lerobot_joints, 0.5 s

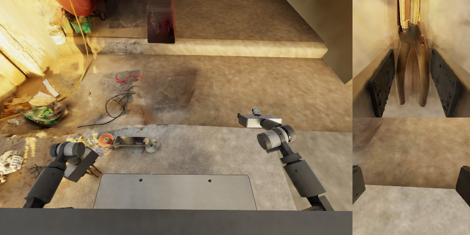R joints 111 -91 73 76 -10 -52 -158, 614 -387 223, 72 0 -70, 0 -100 0, 86. L joints -88 -94 86 -79 4 77 -60, 371 468 24, 0 1 -100, 89 -46 0, 31. Torso joints 61. Base. Camera 150 -2 895, 56 0 -83, 1 -100 0
{"right_j1.pos": 110.9, "right_j2.pos": -91.0, "right_j3.pos": 72.7, "right_j4.pos": 75.8, "right_j5.pos": -10.5, "right_j6.pos": -52.5, "right_j7.pos": -158.3, "right_grip.pos": 100, "left_j1.pos": -88.2, "left_j2.pos": -93.9, "left_j3.pos": 86.4, "left_j4.pos": -78.5, "left_j5.pos": 4.3, "left_j6.pos": 76.6, "left_j7.pos": -60.0, "left_grip.pos": 37, "t1.pos": 61.2, "forward.pos": 0.0, "left.pos": 0.0, "turn_left.pos": 0.0}

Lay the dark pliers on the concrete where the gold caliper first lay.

{"right_j1.pos": 110.9, "right_j2.pos": -91.0, "right_j3.pos": 72.7, "right_j4.pos": 75.8, "right_j5.pos": -10.5, "right_j6.pos": -52.5, "right_j7.pos": -158.3, "right_grip.pos": 100, "left_j1.pos": -88.6, "left_j2.pos": -93.7, "left_j3.pos": 86.5, "left_j4.pos": -76.3, "left_j5.pos": 4.1, "left_j6.pos": 74.9, "left_j7.pos": -60.2, "left_grip.pos": 64, "t1.pos": 61.2, "forward.pos": 0.0, "left.pos": 0.0, "turn_left.pos": 0.0}
